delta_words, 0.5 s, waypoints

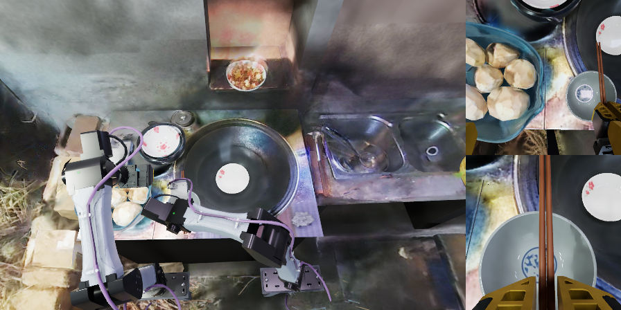R -171 871 327, -7 80 60, 99 -1 13, 11. L -303 692 347, 0 90 43, 100 -2 4, 93. Camera 1157, 0 85 52, 100 -1 0

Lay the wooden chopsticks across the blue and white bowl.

R left 9 down 24 away 8 tipaway 0 close 11 L right 0
